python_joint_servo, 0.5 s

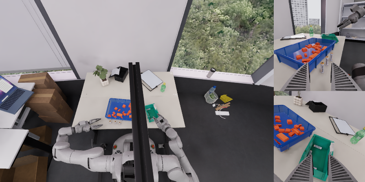R joints -103 -33 17 -160 7 -66 26, 452 -216 158, 77 26 -58, 50 -81 30, 40. L joints 30 79 98 -60 -93 -53 -78, 414 342 98, 40 -88 -27, -91 -42 0, 59. Camera -92 4 1378, 57 -2 -82, -1 -100 2
right.servo_j([-1.791, -0.577, 0.299, -2.790, 0.121, -1.157, 0.445])
right.gripper.move(0.040)
left.servo_j([0.531, 1.387, 1.709, -1.050, -1.630, -0.921, -1.367])
left.gripper.move(0.059)

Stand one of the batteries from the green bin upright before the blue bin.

right.servo_j([-1.296, -1.005, -0.033, -2.581, 0.219, -1.237, 0.570])
left.servo_j([0.544, 1.389, 1.695, -1.053, -1.625, -0.921, -1.368])
